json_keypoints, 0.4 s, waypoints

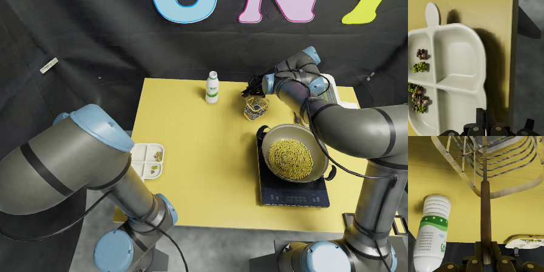R 670 -113 158, -13 74 -66, -99 -17 0, 12. L 397 397 30, 1 -50 -86, -2 86 -50, 5. Camera -37 54 986, 50 1 -87, 5 -100 2
{"right": {"points": [686.0, -201.6, 236.9, 686.0, -110.1, 157.7, 654.9, -115.5, 157.7]}, "left": {"points": [395.4, 456.9, 134.2, 396.3, 407.5, 24.1, 396.9, 385.6, 36.8]}}

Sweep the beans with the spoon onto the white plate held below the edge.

{"right": {"points": [687.7, -204.0, 230.5, 701.2, -110.2, 151.2, 643.1, -120.3, 151.3]}, "left": {"points": [395.7, 457.2, 133.6, 396.4, 413.8, 20.0, 397.4, 380.0, 39.7]}}
